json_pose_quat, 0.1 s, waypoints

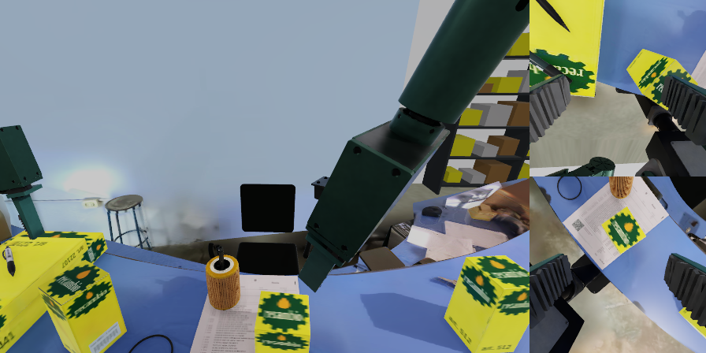R 286 -75 250, 23 25 -94, 76 -65 1, 80. L 383 426 212, -6 -14 -99, 16 -98 13, 80. Base. Camera 43 1 451, 93 1 -38, 1 -100 -1
{"right": {"position": [0.286, -0.075, 0.250], "rotation": [0.070, -0.895, -0.411, -0.159], "gripper": 0.080}, "left": {"position": [0.383, 0.426, 0.212], "rotation": [0.066, 0.994, 0.078, -0.037], "gripper": 0.080}, "base": [0.000, 0.000, 0.000]}

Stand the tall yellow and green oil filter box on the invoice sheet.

{"right": {"position": [0.287, -0.075, 0.251], "rotation": [0.073, -0.895, -0.411, -0.157]}, "left": {"position": [0.381, 0.397, 0.206], "rotation": [0.057, 0.998, -0.002, -0.002]}}
